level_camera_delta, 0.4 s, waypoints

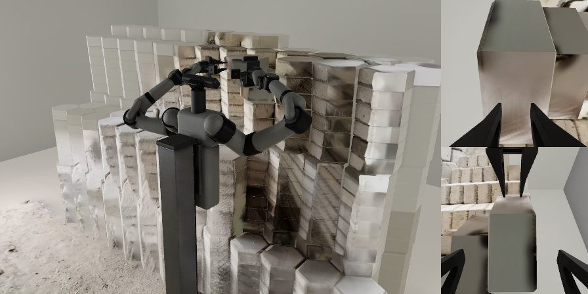R 110 308 1903, -41 0 91, 0 -100 0, 89. L 21 309 2019, 94 -1 33, 1 100 0, 27. Base. Camera 1740, 0 34 94, 100 0 0

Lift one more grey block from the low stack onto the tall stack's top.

R500500500500500500501 L505501502500500500499 B500500500
